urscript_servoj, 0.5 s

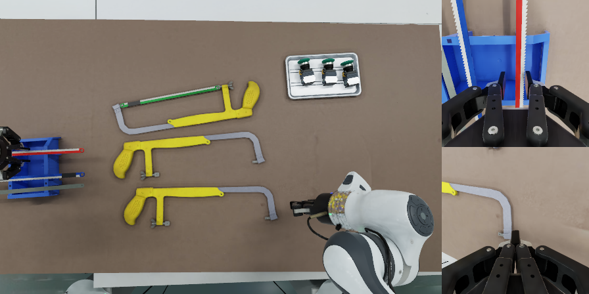R joints 22 -26 -4 -161 32 137 -11, 327 -236 79, -4 40 -91, 11 -91 -40, 1. L joints 18 -6 -13 -137 -2 132 -80, 474 518 91, 1 0 -100, 100 5 1, 30. Camera 421 -15 889, 9 -2 -100, -1 -100 2
servoj([0.3800, -0.4556, -0.0763, -2.8171, 0.5526, 2.3970, -0.1889]) # right
rq_move(253) # right
servoj([0.3178, -0.1085, -0.2240, -2.3877, -0.0357, 2.2979, -1.4023]) # left
rq_move(167) # left

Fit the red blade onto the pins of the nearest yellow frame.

servoj([0.3847, -0.4556, -0.0792, -2.8136, 0.5525, 2.3955, -0.1889]) # right
rq_move(254) # right
servoj([0.3175, -0.0710, -0.2265, -2.3667, -0.0262, 2.3043, -1.4098]) # left
rq_move(169) # left
